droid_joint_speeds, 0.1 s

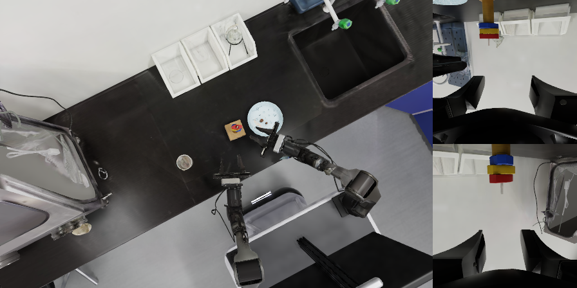R joints 24 122 -70 -20 -48 15, 512 -9 197, 78 63 0, -63 78 2, 36. L joints -17 104 -44 9 -51 -6, 460 137 199, 91 -41 -9, 41 91 0, 61. Camera 461 208 1237, 8 -4 -100, -45 -89 0

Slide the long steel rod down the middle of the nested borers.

[-0.03, -0.10, 0.13, -0.03, -0.04, 0.01, 0.60, 0.00, 0.00, 0.00, 0.00, 0.00, 0.00, 0.30]
